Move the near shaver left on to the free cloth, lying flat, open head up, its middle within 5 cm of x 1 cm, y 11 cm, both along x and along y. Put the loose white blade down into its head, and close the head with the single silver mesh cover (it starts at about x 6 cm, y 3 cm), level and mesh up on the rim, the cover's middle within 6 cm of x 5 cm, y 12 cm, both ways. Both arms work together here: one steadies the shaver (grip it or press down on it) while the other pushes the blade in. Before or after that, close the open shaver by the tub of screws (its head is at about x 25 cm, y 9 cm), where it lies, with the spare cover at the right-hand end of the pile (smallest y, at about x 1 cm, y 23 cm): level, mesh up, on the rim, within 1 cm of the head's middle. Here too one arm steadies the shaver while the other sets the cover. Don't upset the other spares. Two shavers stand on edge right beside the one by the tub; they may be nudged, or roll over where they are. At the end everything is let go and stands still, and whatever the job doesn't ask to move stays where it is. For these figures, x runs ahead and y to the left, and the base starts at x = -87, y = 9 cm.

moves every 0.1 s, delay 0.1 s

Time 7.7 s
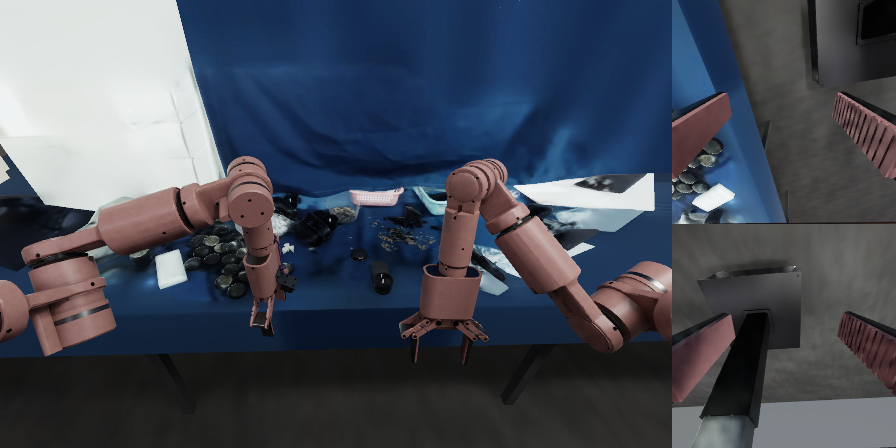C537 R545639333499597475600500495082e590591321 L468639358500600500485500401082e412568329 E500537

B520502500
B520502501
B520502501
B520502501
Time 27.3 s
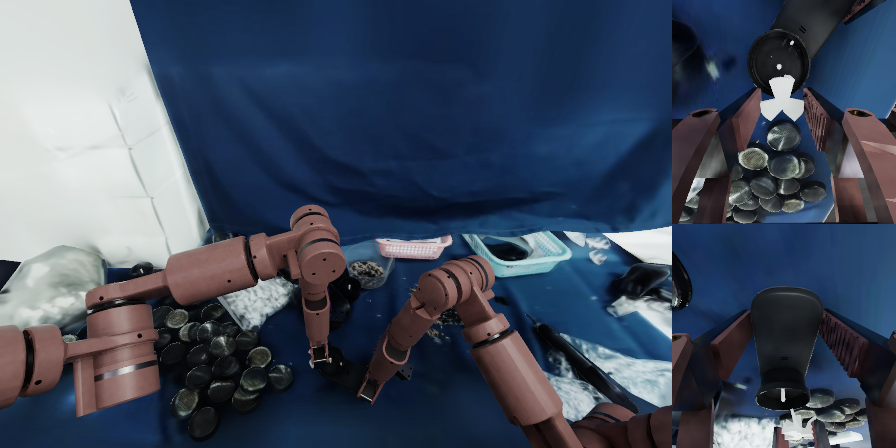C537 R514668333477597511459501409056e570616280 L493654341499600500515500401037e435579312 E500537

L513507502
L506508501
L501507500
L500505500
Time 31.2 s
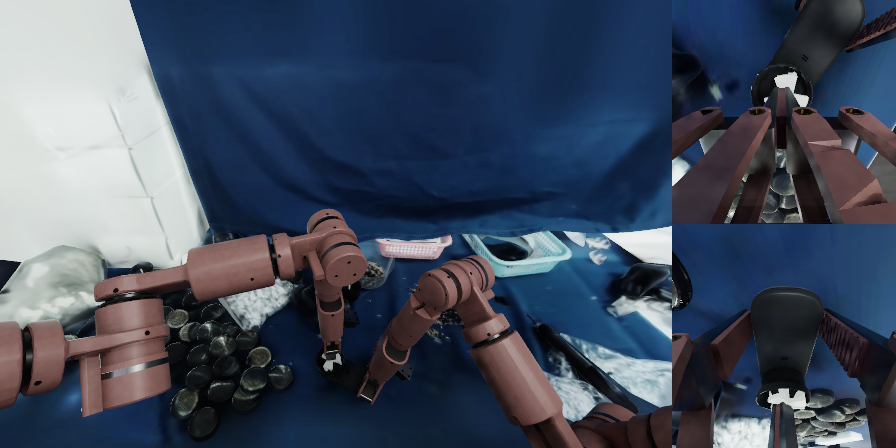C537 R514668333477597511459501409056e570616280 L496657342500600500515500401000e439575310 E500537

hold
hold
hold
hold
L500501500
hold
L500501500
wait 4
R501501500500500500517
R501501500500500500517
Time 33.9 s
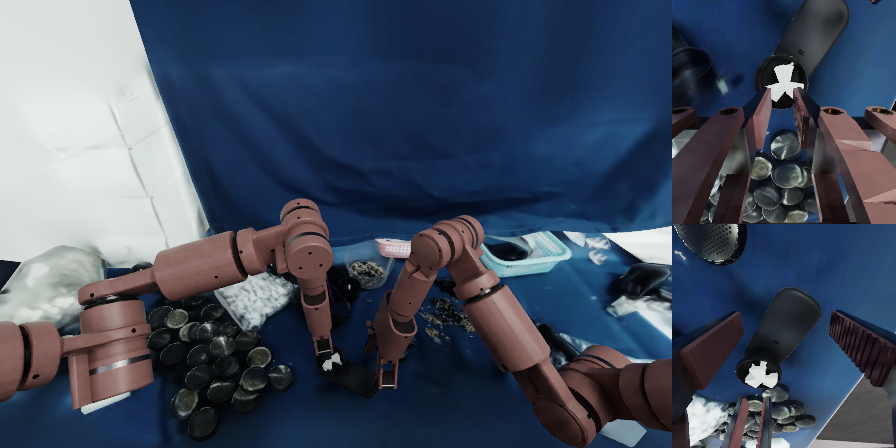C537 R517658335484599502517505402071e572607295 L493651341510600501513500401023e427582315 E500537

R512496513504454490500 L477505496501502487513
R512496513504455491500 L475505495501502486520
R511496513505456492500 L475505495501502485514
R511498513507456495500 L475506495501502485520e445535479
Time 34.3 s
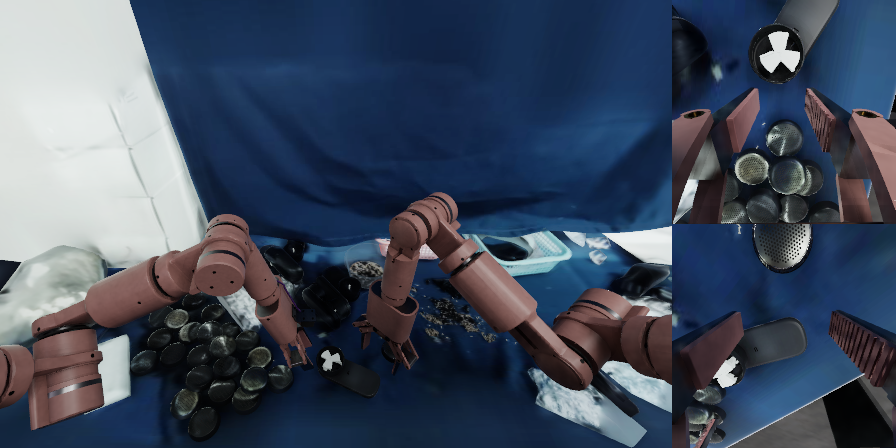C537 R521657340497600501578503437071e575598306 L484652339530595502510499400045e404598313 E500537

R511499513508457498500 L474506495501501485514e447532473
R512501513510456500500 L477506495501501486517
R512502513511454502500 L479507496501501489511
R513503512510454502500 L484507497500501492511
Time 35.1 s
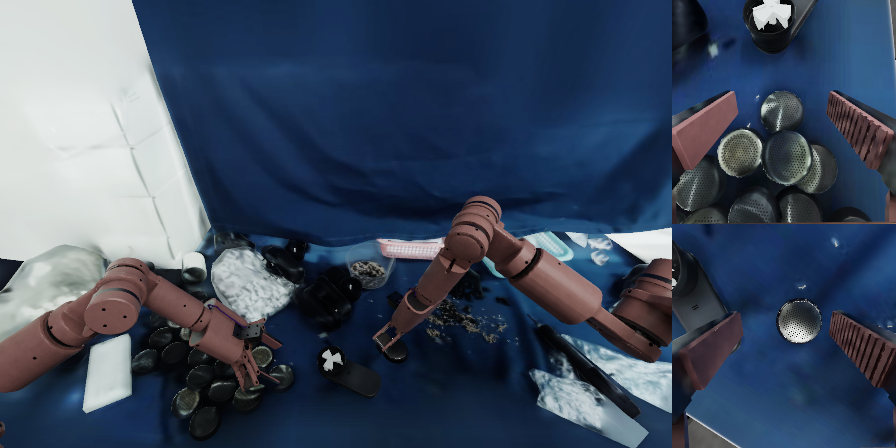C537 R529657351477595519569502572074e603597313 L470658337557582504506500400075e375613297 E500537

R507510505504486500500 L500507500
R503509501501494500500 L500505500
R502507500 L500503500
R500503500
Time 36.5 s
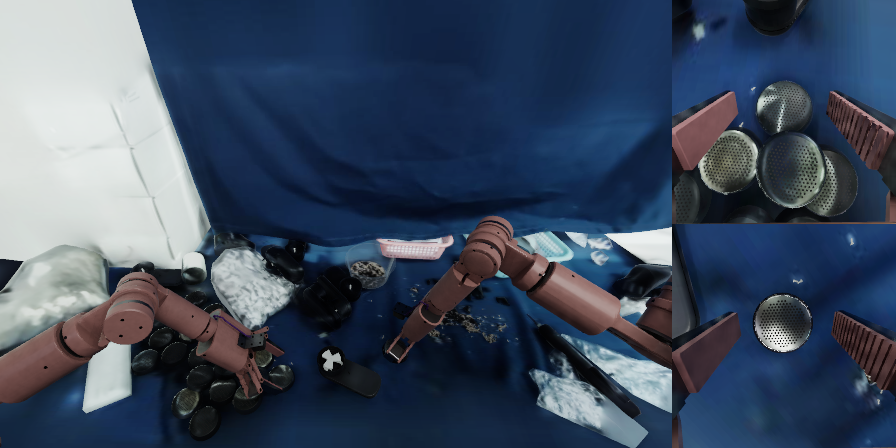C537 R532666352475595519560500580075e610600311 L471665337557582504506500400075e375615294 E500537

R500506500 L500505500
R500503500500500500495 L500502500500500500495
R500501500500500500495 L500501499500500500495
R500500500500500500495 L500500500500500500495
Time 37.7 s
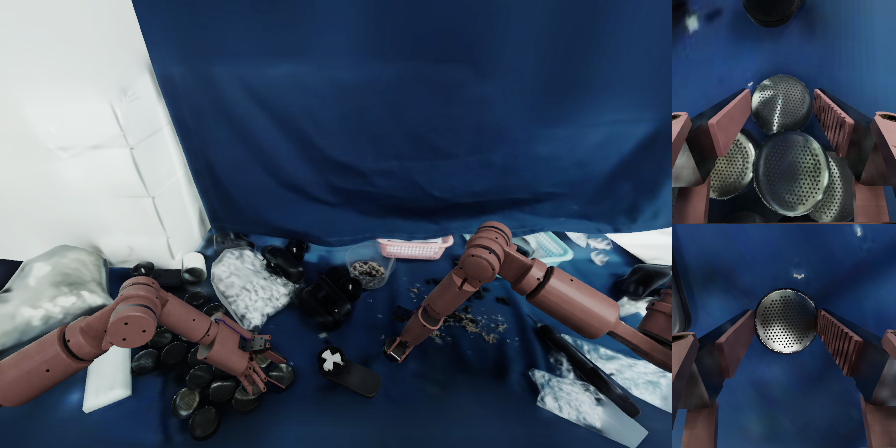C537 R532668352475595519560500580053e611601310 L471667337557582504506500400054e375616294 E500537

R500500500500500500495 L500500500500500500495
R500501500500500500495 L500500500500500500495
R500501500500500500505 L500500500500500500505
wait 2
R500493500 L501500500
R500486500 L502499500
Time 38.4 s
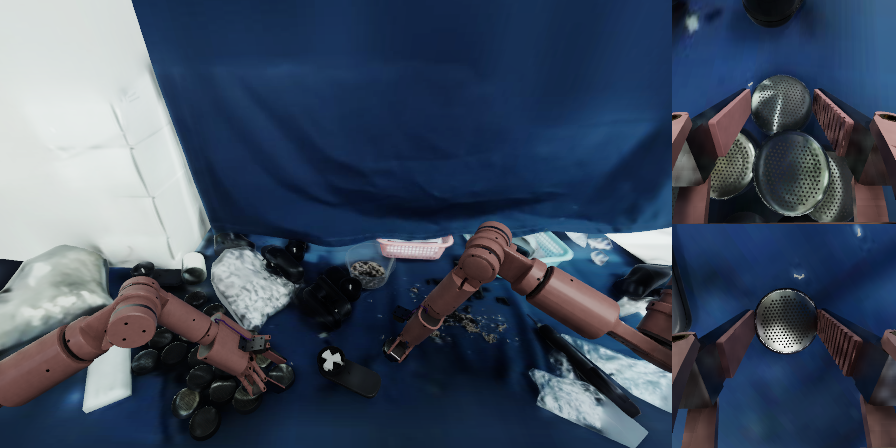C537 R532668352475595519560500580053e610600311 L471667337557582504506500400054e375616294 E500537

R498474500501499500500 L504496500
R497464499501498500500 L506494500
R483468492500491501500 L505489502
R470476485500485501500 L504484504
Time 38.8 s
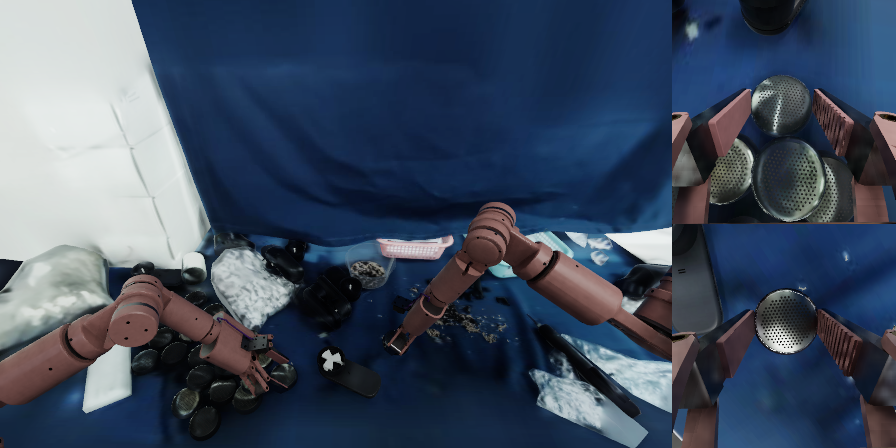C537 R530655350474595517555500584049e607596314 L472665337556582504506500400054e377615295 E500537

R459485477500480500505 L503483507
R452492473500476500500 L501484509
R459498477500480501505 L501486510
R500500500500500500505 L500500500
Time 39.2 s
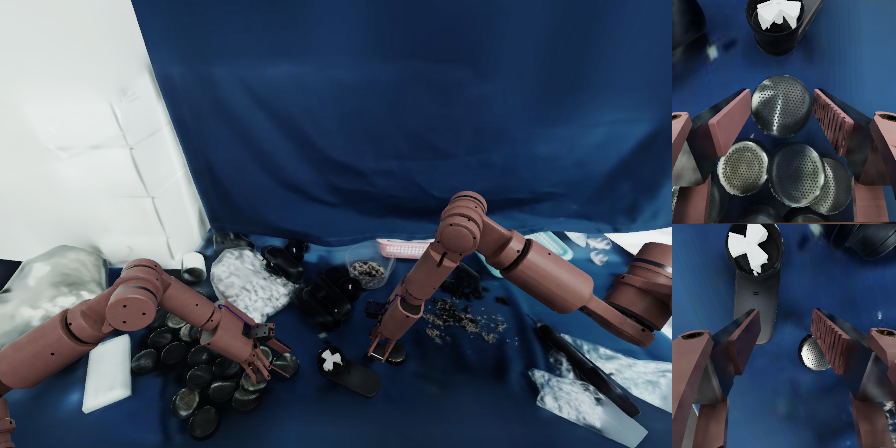C537 R514652341470595509530500595045e598593316 L474659339557582503506500400054e378613298 E500537

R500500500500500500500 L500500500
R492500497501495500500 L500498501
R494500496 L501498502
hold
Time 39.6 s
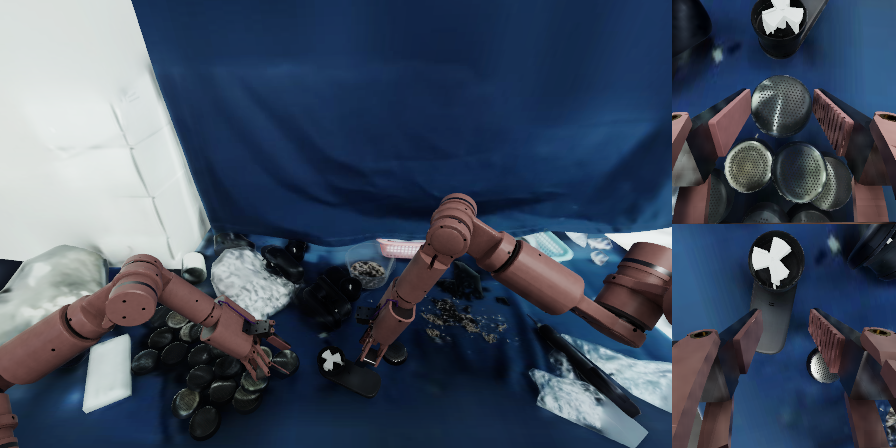C537 R511652339470595508526500597041e595593316 L474658340557582503506500400054e378612299 E500537

hold
hold
R506502504500504500514
R512503507500507500505
R525507514500514500517
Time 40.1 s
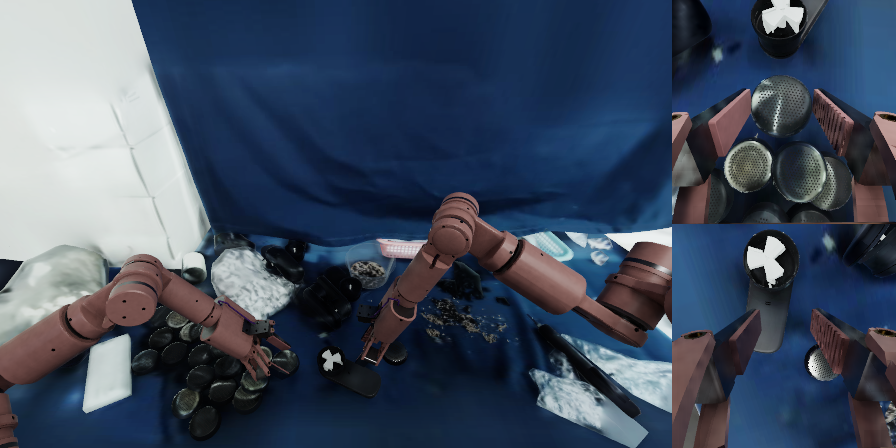C537 R513651341470595509529500596047e597593316 L474658340557582503506500400054e378612299 E500537

R537511521500520500512
R538514521500519500522
R534514519500517500515
R522514512500511500512
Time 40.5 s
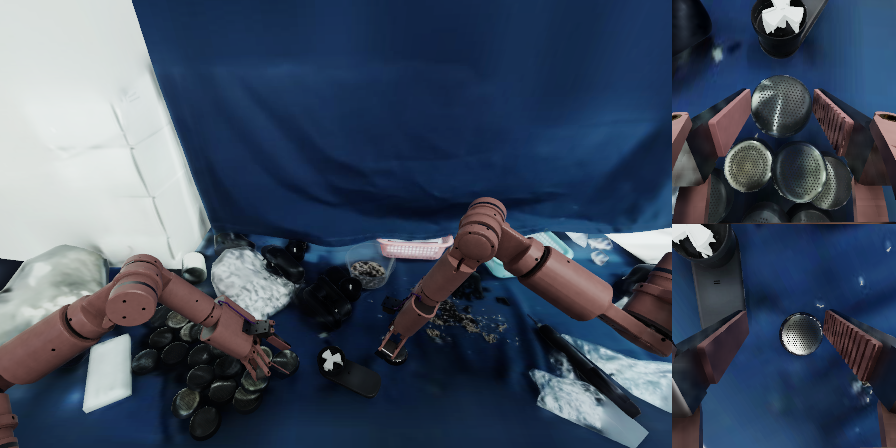C537 R527656349473595517553500585067e606596314 L474658340557582503506500400054e378612299 E500537

R511514505500505500505
R504511501
R501507500
R500503500
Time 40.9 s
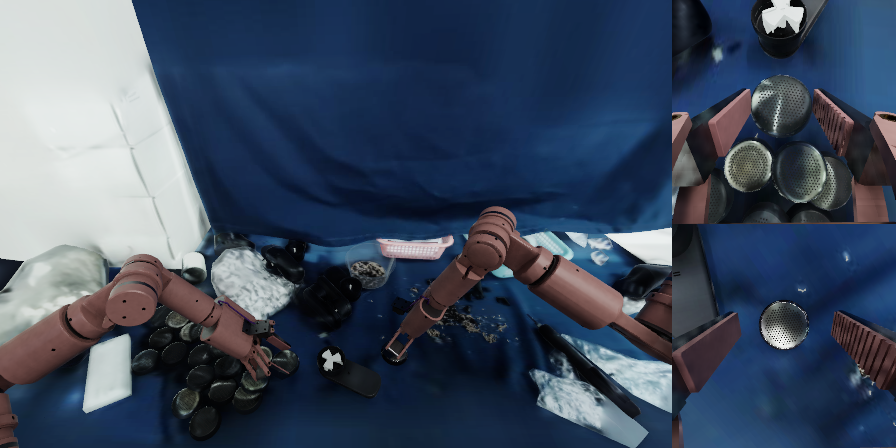C537 R531660351474595519559500580074e610598312 L474658340557582503506500400054e378612299 E500537

hold
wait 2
R500504499
R500506498
R500510498
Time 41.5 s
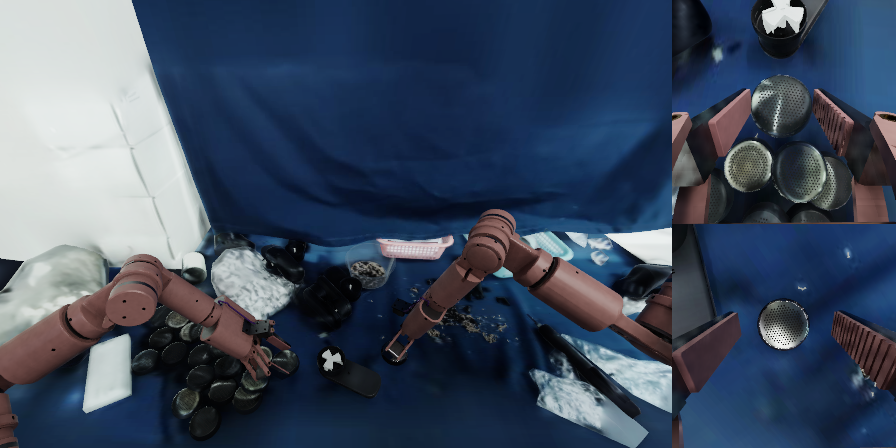C537 R531662351474595519560500580074e610599312 L474658340557582503506500400054e378612299 E500537

R499513498
R499513498
R499511499
R500507499
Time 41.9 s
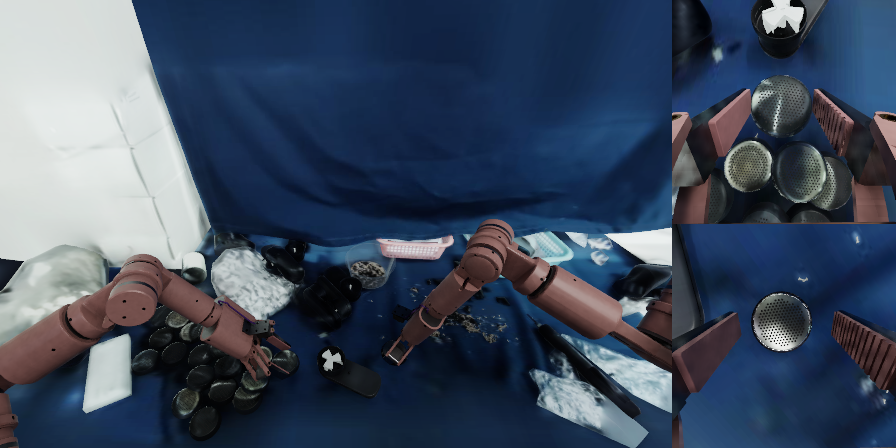C537 R532666351475595520560499580074e611601310 L474658340557582503506500400054e378612299 E500537

R500505499
R500503500499500500495
R500501500499500500495
R500500500500500500495
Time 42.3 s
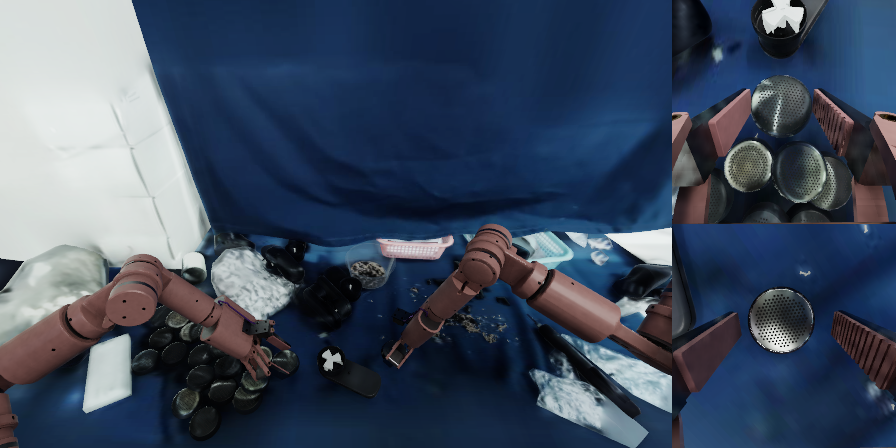C537 R532669351475595519560500580073e611601310 L474658340557582503506500400054e378612299 E500537

R500500500500500500490
R500500500500500500490
R500500500500500500490
R500500500500500500490
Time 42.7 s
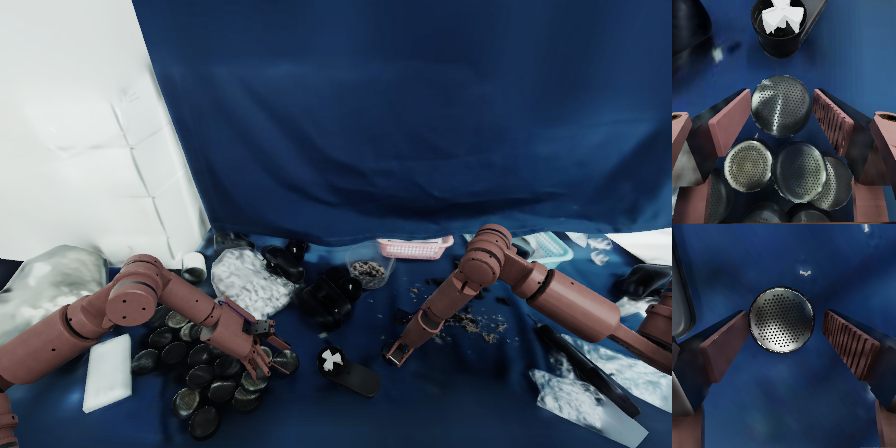C537 R532669351475595519560500580061e611601310 L474658340557582503506500400054e378612299 E500537

R500500500500500500490
R500500500500500500490
R500501500500500500490
R500501500500500500495
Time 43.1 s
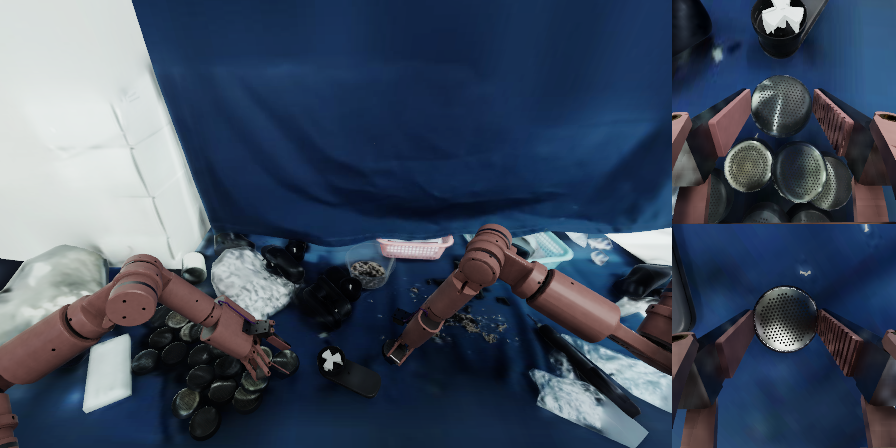C537 R532669351475595519560500580053e611601310 L474658340557582503506500400054e378612299 E500537

R500500500500500500495
R500500500500500500495
R500500500500500500505
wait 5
R500499500
R500498500
R500497500
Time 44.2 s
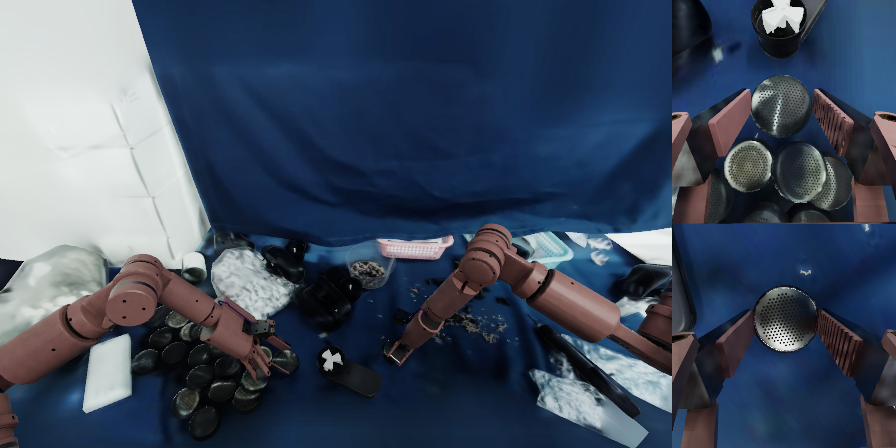C537 R532668351475595519560500580053e611601310 L474658340557582503506500400054e378612299 E500537

R500496500
R500496500
R500497500
hold
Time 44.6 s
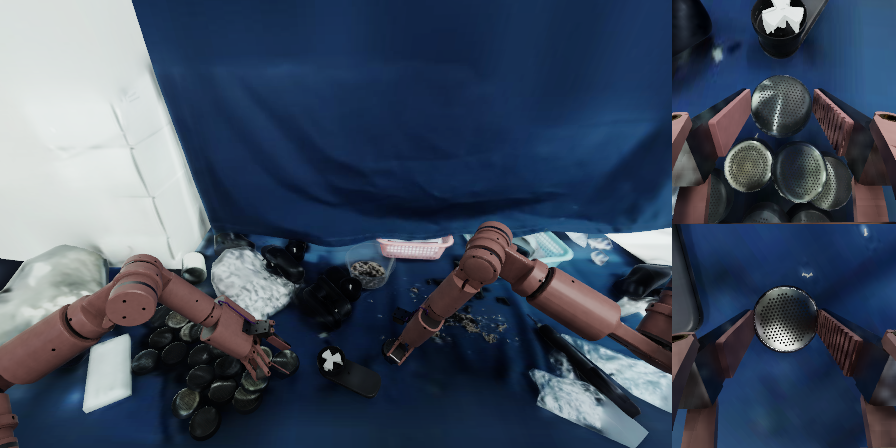C537 R532667350475595519560500580053e610601310 L474658340557582503506500400054e378612299 E500537

hold
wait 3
R499494500
R498488499
R494477498
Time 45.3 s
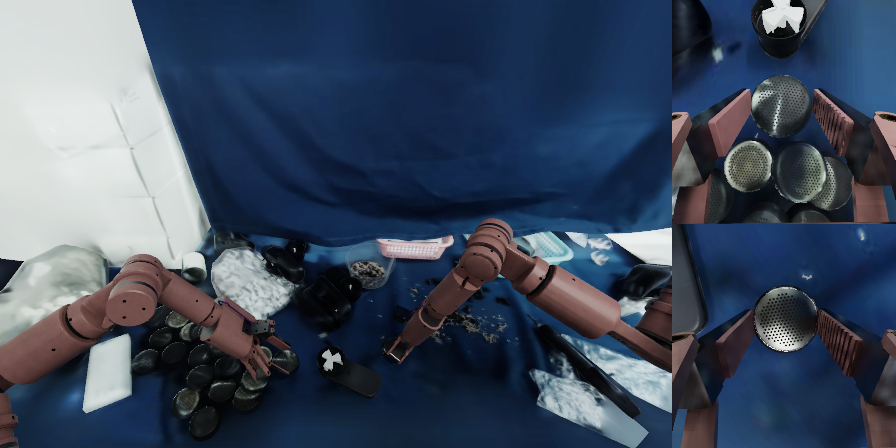C537 R531664350475595518560500580053e609599311 L474658340557582503506500400054e378612299 E500537

R492468497
R481469493501492500500
R472475487501484500500
R460485481500477501500
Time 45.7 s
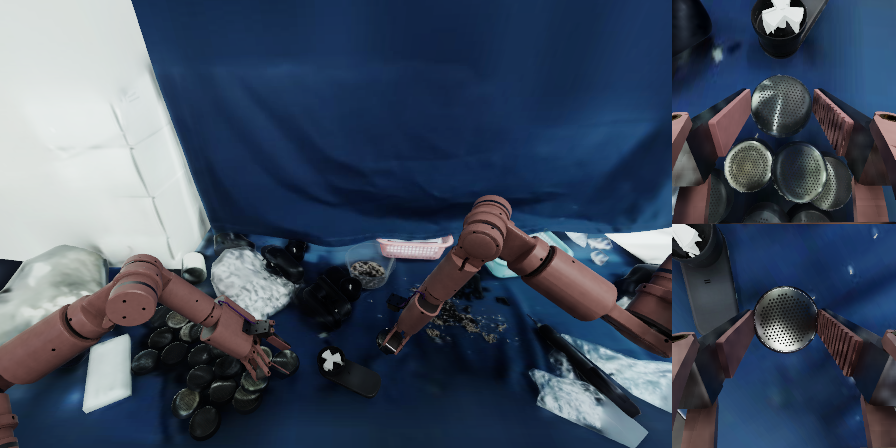C537 R526653348474595517554500584053e605595315 L474658340557582503506500400054e378612299 E500537

R453492478500471501500
R466500483500479500500
R480506490500489500500
R491508495500495500500
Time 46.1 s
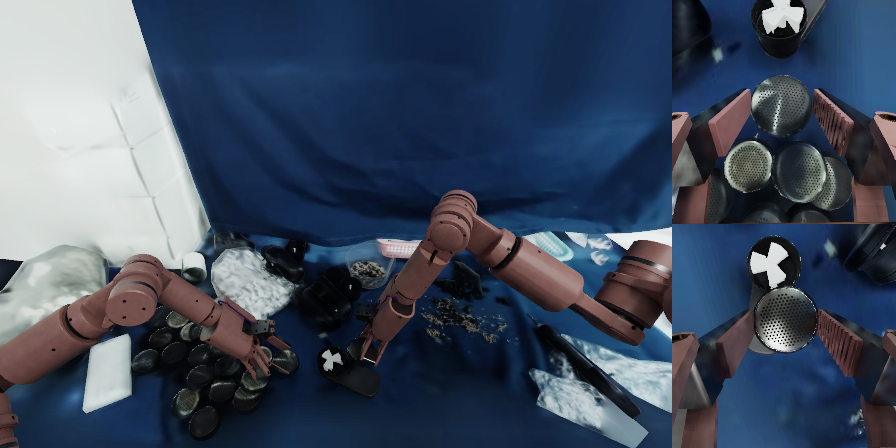C537 R510652340469595507522500598053e595592316 L473658340557582503506500400054e378612299 E500537

R498506498
R500503499
hold
hold
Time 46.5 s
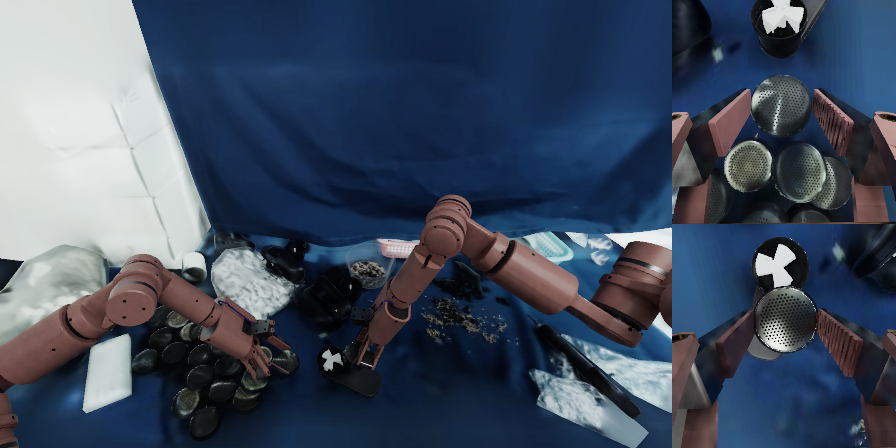C537 R509652339469595507521500598053e593592316 L474658340557582503506500400054e378612299 E500537

hold
R496501501
R491501501
R482500502
R475500503
R474501502
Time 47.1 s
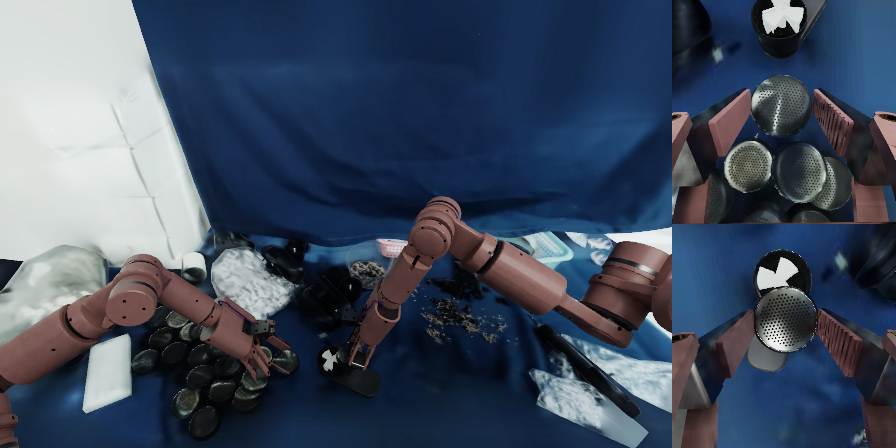C537 R503653340469595506521500598053e588591315 L474658340557582503506500400054e378612299 E500537

R476502501
R485505500
R493507500
R498506500
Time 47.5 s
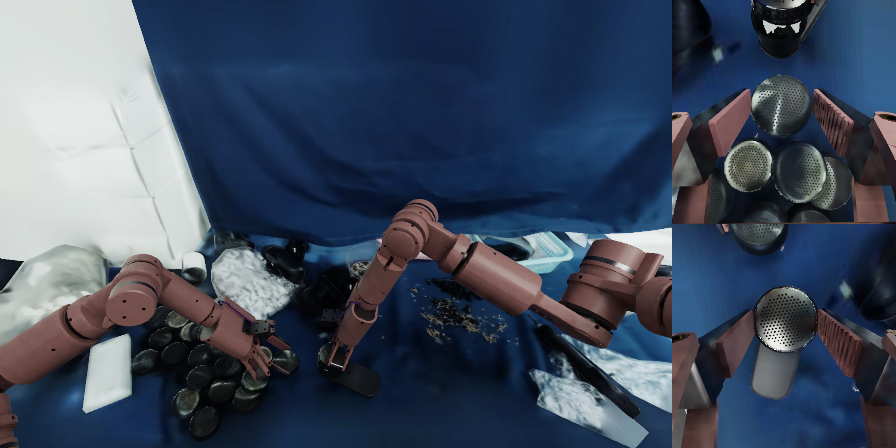C537 R496655341469595507521500598053e581590314 L474658340557582503506500400054e378612299 E500537

R499504500
hold
hold
hold
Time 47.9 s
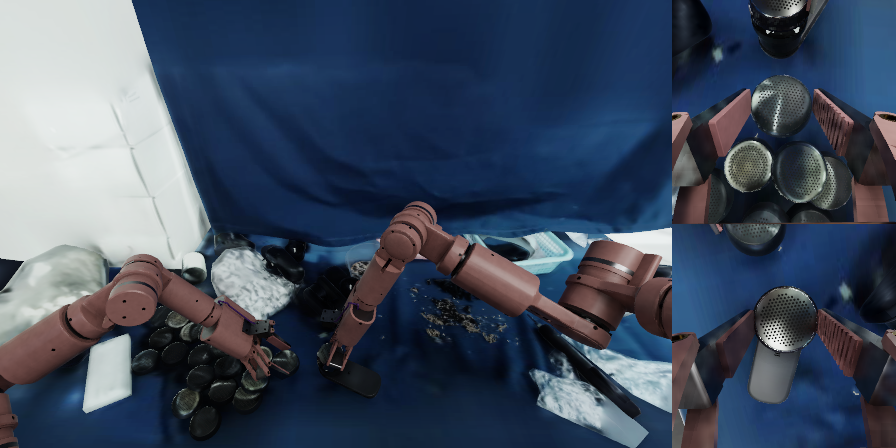C537 R496656341469595507521500598053e581590314 L474658340557582503506500400054e378612299 E500537

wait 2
R501501500
R501503499
R500504500
R500504500
R501504499
R501503500
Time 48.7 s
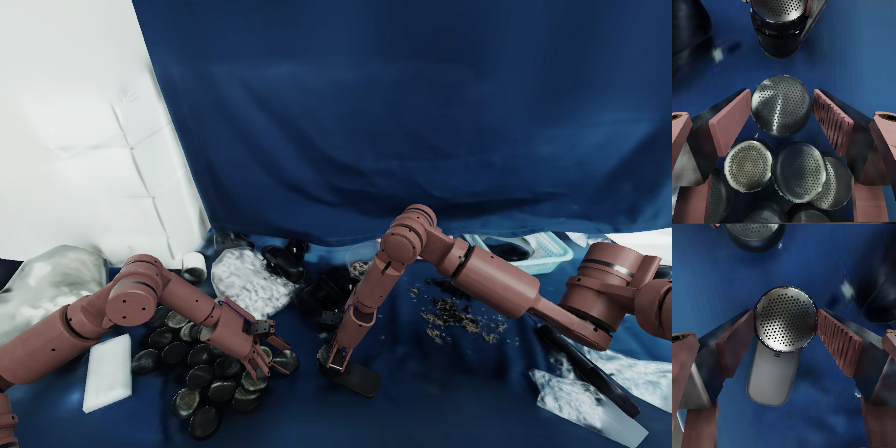C537 R496657341469595507521500598053e581591314 L474658340557582503506500400054e378612299 E500537

R501502500
hold
hold
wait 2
R500501500500500500518
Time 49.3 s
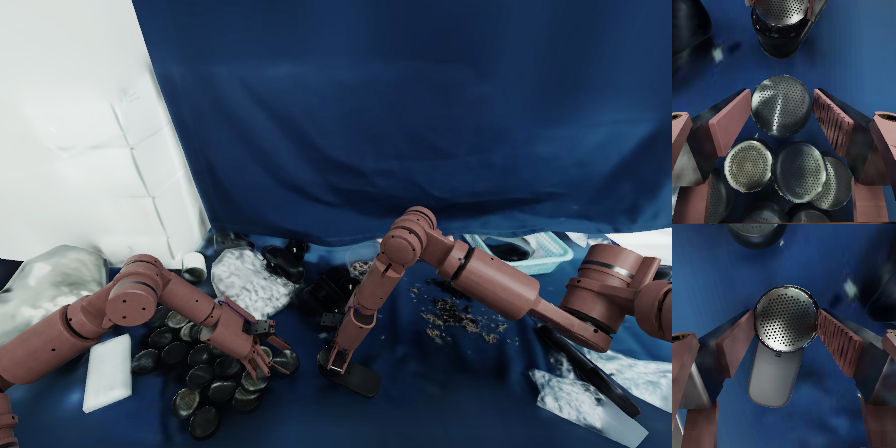C537 R496658341469595507521500598053e581591313 L474658340557582503506500400054e378612299 E500537

R500501500500500500518
R500500500500500500514
hold
hold
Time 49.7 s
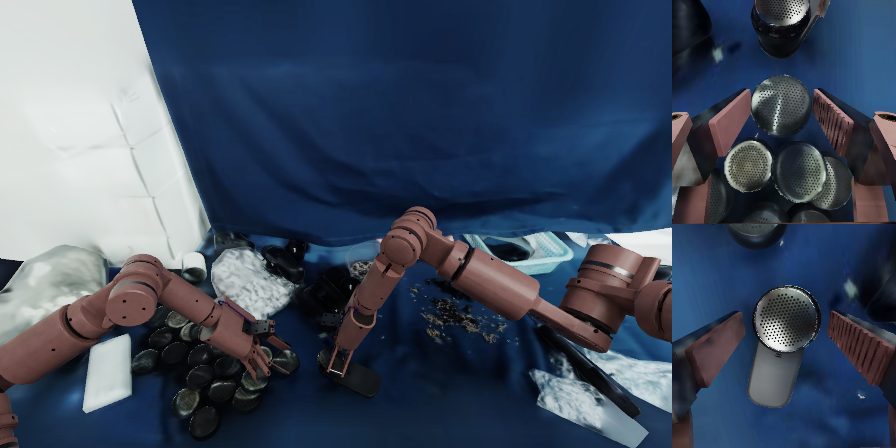C537 R496658341469595507521500598069e581591313 L474658340557582503506500400054e378612299 E500537

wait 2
R500495500 L500496500
R500489500 L500493501
R502480504501499500500 L500485504
R504472507501498500500 L500479505
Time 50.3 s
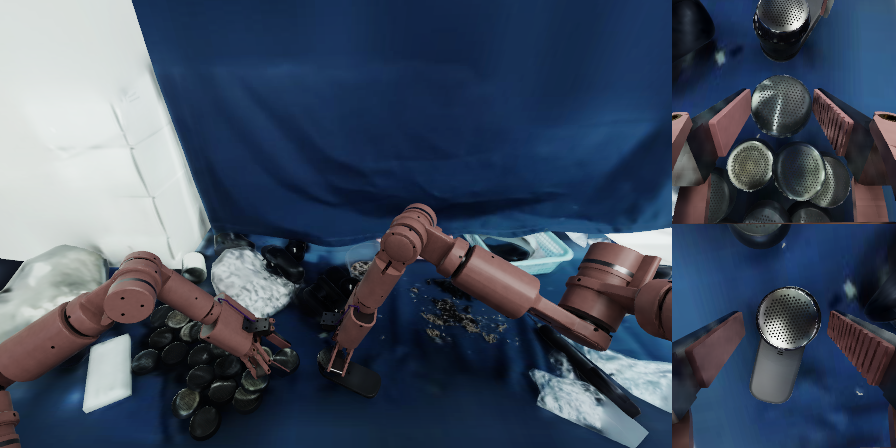C537 R496655340469595506520500598069e581590314 L474656340557582503506500400054e379611301 E500537

R515478519504494501495 L504476506
R524486530507490502495 L508477506500499500500
R532494539508487502495 L521484507500495500500
R535498543509486502490 L532491507501492500500
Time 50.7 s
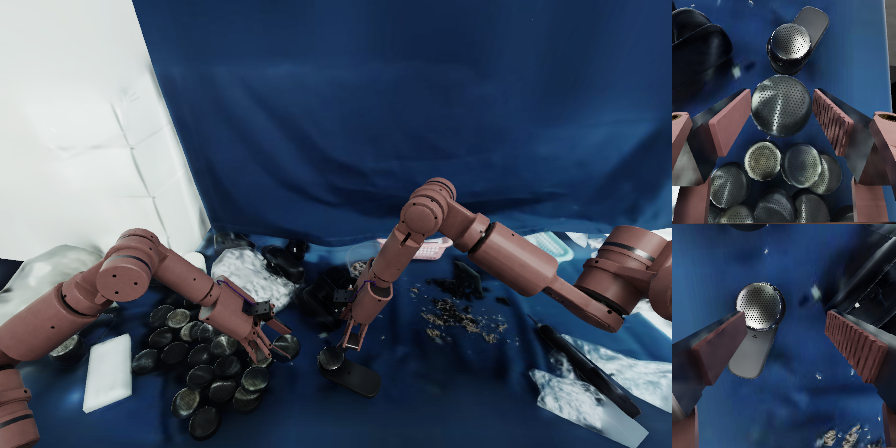C537 R503646349466594509507493599066e588586318 L476647343556582504508499400054e382607305 E500537

R538499544509486502490 L541497506501491500500
R538499543509486502490 L546500506500491499500
R537500542509487502490 L547501506500490499500
R536500541508487502490 L547501506500490500500
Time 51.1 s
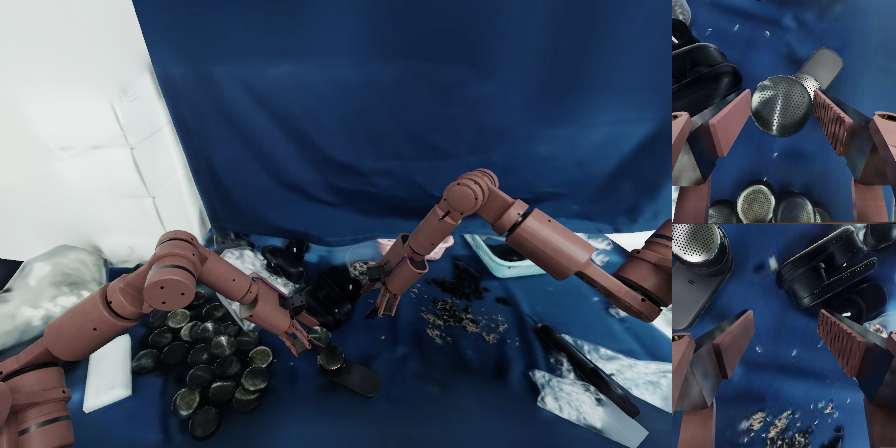C537 R518645367460591514485478596053e602585321 L493646346555582513523500403054e397607306 E500537

R528503531506490501490 L545500505500491500500
R519506522504494501490 L541500505501491500500
R509506510502497500490 L529500503501494500500
R503505502500500500490 L519500501500497500500
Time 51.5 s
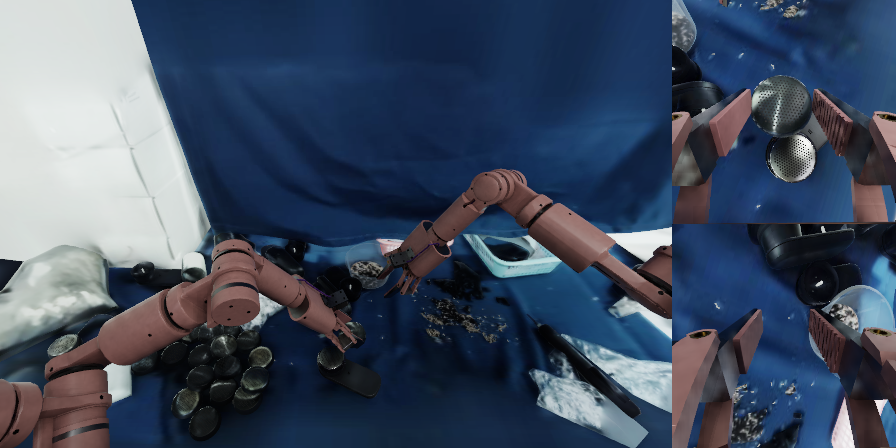C537 R528647379457589516473470591039e608584321 L510646349553582521536500407053e413606305 E500537

R500503500500500500490 L509500501
R500501500500500500490 L502500500
R500500500500500500490
R500500500500500500490
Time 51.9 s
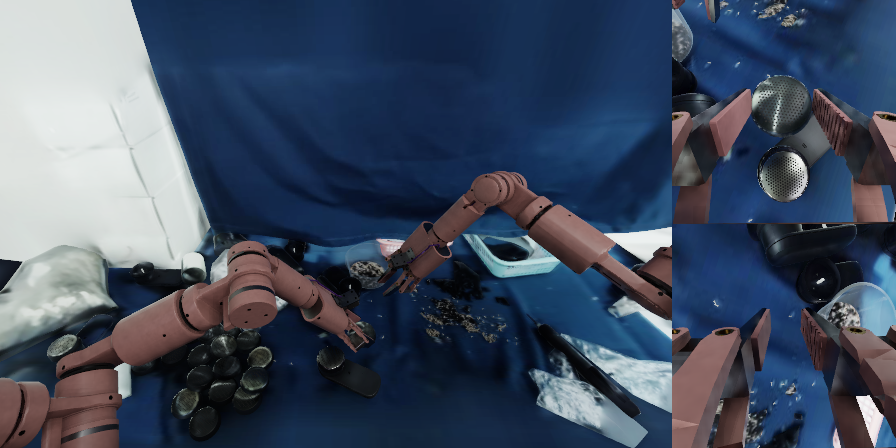C537 R528647379457589516473470591024e608584321 L514646349553582522538500408053e417604305 E500537

R500500500500500500490
R500500500500500500490
R500500500500500500492
R500501500500500500494
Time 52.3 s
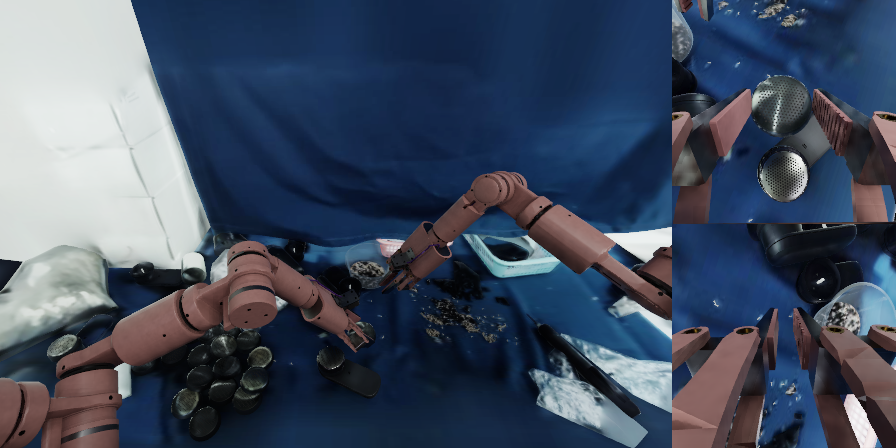C537 R528647379457589516473470591012e608584321 L514646349553582522538500408053e417604305 E500537

R500500500500500500495
R500500500500500500495
hold
hold
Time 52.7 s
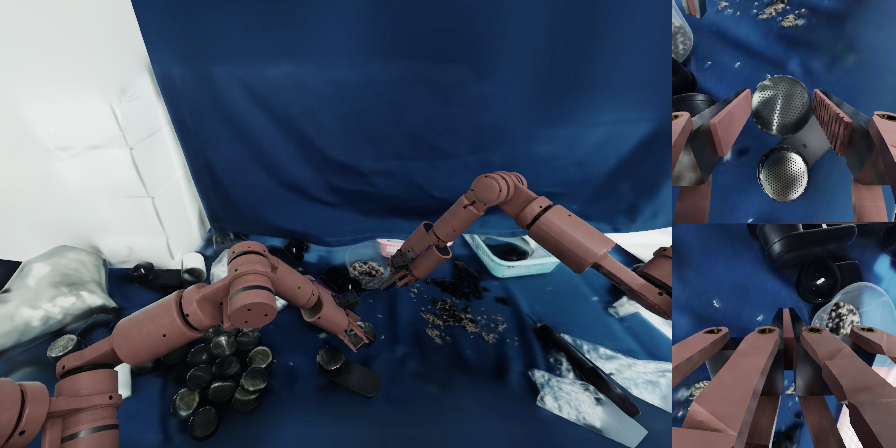C537 R528647379457589516473470591000e608584321 L514646349553582522538500408053e417604305 E500537

hold
B506499505
B510498510
B515497515
B518495517
B519495518
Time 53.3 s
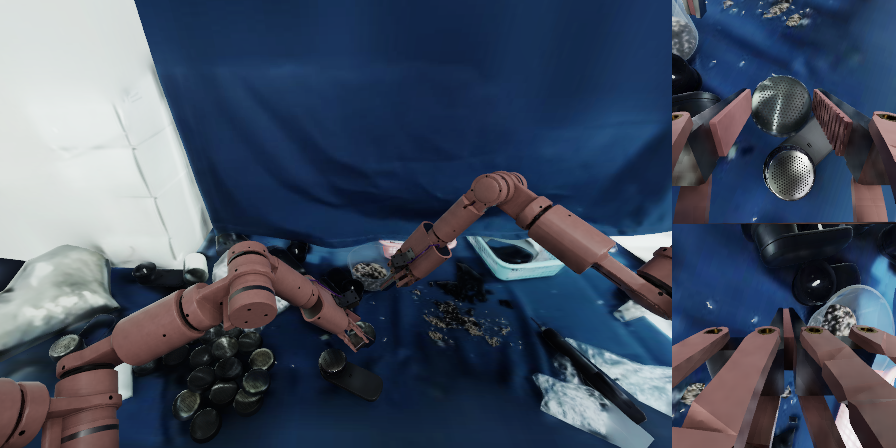C537 R528646385457589515471470591000e609583328 L514645355552582523540500408053e418603308 E500537

B519494518
B519494518
B519494518
B519494518
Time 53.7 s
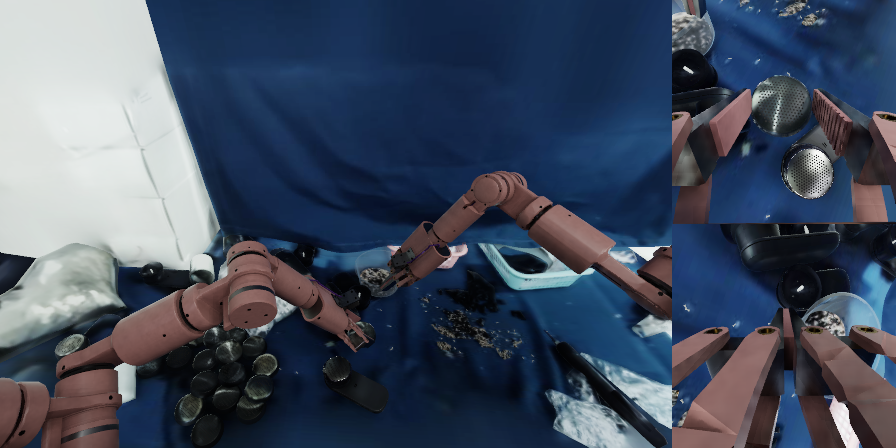C536 R529647383457589515471470591000e610584326 L515646352552582523540500408053e419604306 E500537

B519494518
B519494518
B519494519
B519494518
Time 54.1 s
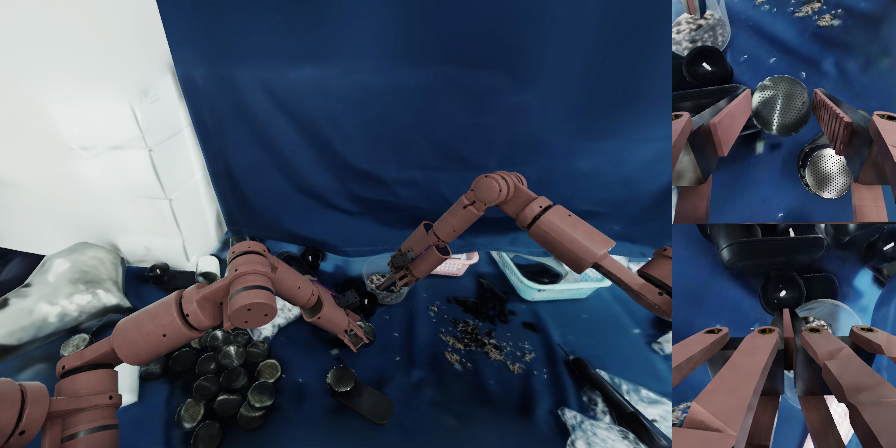C536 R527646380457589515471470591000e608583323 L513645350552582522540500408053e417603304 E500537

B519494518
B519494518
B519494518
B519494518
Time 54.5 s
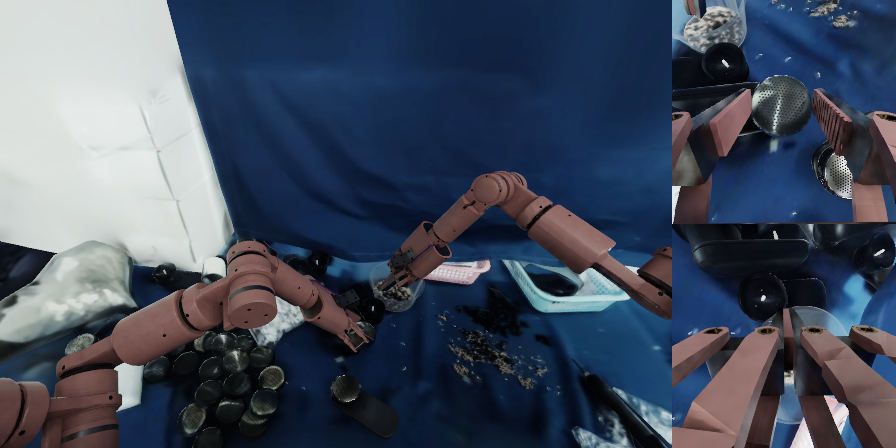C537 R526645381457589515471470591000e608582324 L512644350552582523540500408053e416602304 E500537

B518494518
B518494519
B518494519
B519494518
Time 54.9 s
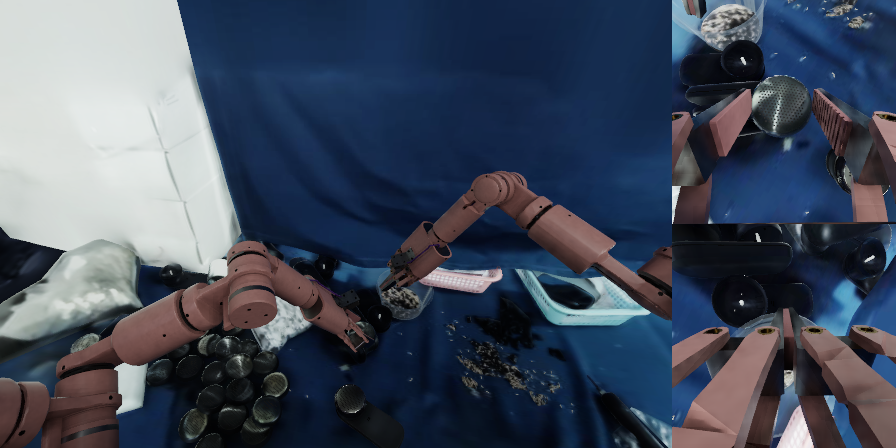C537 R525648383457589515471470591000e607585326 L511647352552582523540500408053e416605306 E500537

B519494518
B519494518
B514496513
B509497508
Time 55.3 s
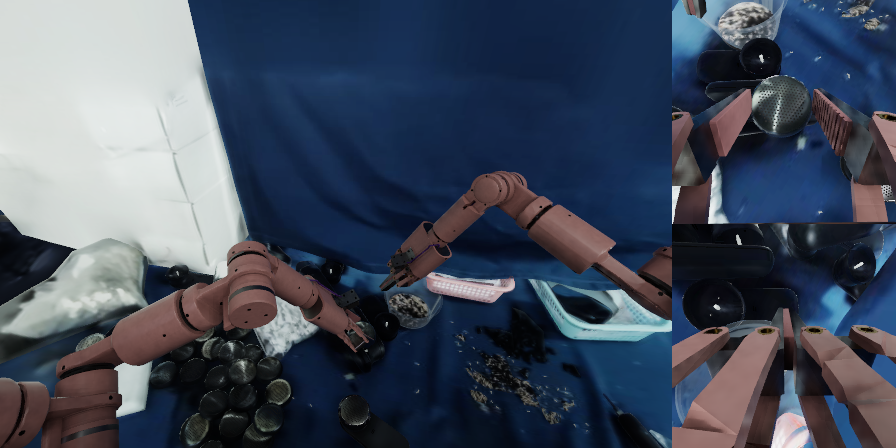C537 R529645383457589515471470591000e610582325 L515644352552582523540500408053e419602306 E500537

B505498504
hold
hold
hold
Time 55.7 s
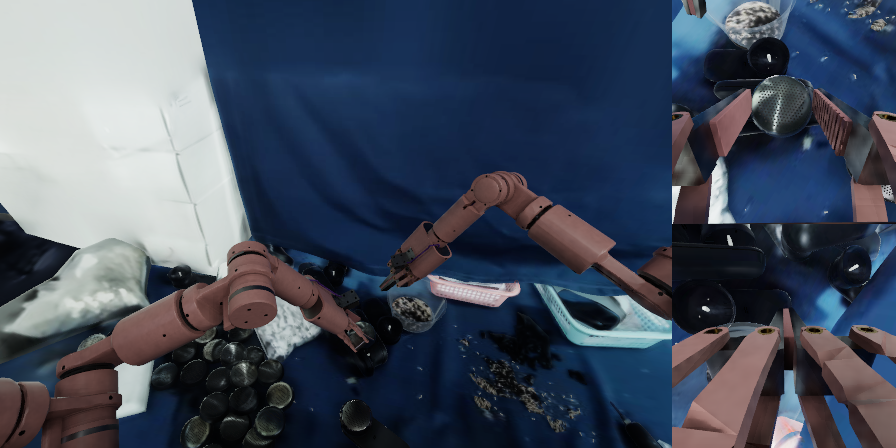C537 R527646383457589515471470591000e607583326 L513645353552582522539500408053e417603307 E500537

hold
R495504501 L501500501
R491507501 L502501501
R486514501 L503502502500499500500
R485520501 L503503502
R490523499 L502504501
